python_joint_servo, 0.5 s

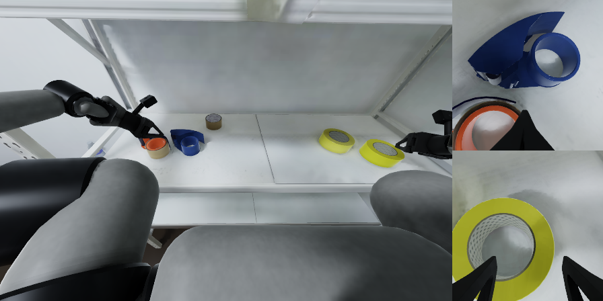R joints 7 54 53 -105 35 75 -26, 447 -623 93, 66 -24 -71, -34 -94 0, 56. L joints -5 104 4 -121 75 32 -43, 494 301 102, 35 -55 -76, -70 -69 18, 0. Torso joints 675. Base. Camera 65 55 445, 71 -1 -70, 0 -100 1
right.servo_j([0.121, 0.936, 0.929, -1.825, 0.611, 1.307, -0.453])
right.gripper.move(0.056)
left.servo_j([-0.088, 1.822, 0.076, -2.120, 1.316, 0.563, -0.747])
left.gripper.move(0.000)
torso.move(0.675)
base.move(0.000, 0.000, 0.000)

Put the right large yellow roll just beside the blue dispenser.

right.servo_j([0.155, 0.991, 0.937, -1.774, 0.673, 1.261, -0.452])
